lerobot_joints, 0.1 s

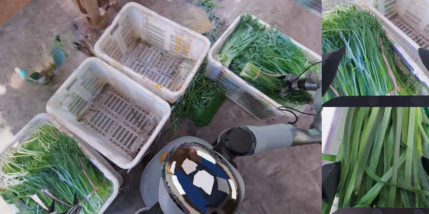R joints -147 34 85 47 51 26 -71, 5 -792 387, 54 12 -83, 34 -94 9, 92. L joints 133 -50 -112 -123 -54 33 49, 299 449 579, 74 -30 -60, -39 -92 -2, 92. Camera 133 33 1486, 20 -18 -96, -66 -75 0
{"right_j1.pos": -146.9, "right_j2.pos": 34.0, "right_j3.pos": 84.9, "right_j4.pos": 46.5, "right_j5.pos": 51.3, "right_j6.pos": 26.4, "right_j7.pos": -71.0, "right_grip.pos": 100, "left_j1.pos": 133.2, "left_j2.pos": -50.3, "left_j3.pos": -111.6, "left_j4.pos": -122.8, "left_j5.pos": -53.7, "left_j6.pos": 32.7, "left_j7.pos": 49.5, "left_grip.pos": 100}

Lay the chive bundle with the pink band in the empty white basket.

{"right_j1.pos": -146.8, "right_j2.pos": 34.0, "right_j3.pos": 84.9, "right_j4.pos": 46.5, "right_j5.pos": 51.3, "right_j6.pos": 26.4, "right_j7.pos": -71.0, "right_grip.pos": 96, "left_j1.pos": 133.2, "left_j2.pos": -50.3, "left_j3.pos": -111.6, "left_j4.pos": -122.8, "left_j5.pos": -53.7, "left_j6.pos": 32.7, "left_j7.pos": 49.5, "left_grip.pos": 100}
